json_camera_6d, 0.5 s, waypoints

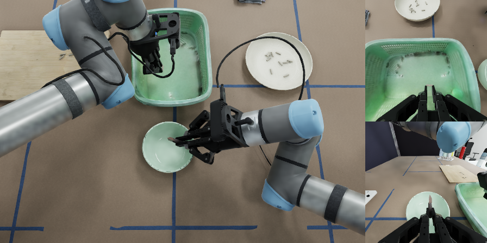R -3 51 746, -82 19 53, 1 -94 35, 11. L -69 -153 836, 21 34 92, -1 94 -35, 16. Camera 796, 1 -35 -94
{"right": {"position": [-0.003, 0.051, 0.746], "rotation": [-0.566, -0.288, -0.773, 0.006, -0.938, 0.346], "gripper": 0.011}, "left": {"position": [-0.069, -0.153, 0.836], "rotation": [0.978, -0.065, -0.196, -0.008, 0.937, -0.351], "gripper": 0.016}}

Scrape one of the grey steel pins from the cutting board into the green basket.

{"right": {"position": [-0.003, 0.051, 0.746], "rotation": [-0.566, -0.288, -0.773, 0.006, -0.938, 0.346], "gripper": 0.000}, "left": {"position": [-0.069, -0.153, 0.836], "rotation": [0.979, -0.065, -0.192, -0.007, 0.936, -0.351], "gripper": 0.026}}
